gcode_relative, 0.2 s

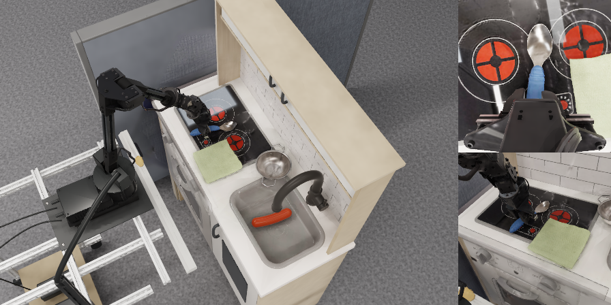R 283 76 90, 28 -2 -96, -15 -99 -2, 22. Camera -11 -675 1336, 22 45 -87, 90 -44 0

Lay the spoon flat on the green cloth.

G91 G1 X-4.3 Y-1.0 Z22.3 A-0.1 B0.1 C-0.1 S0.0
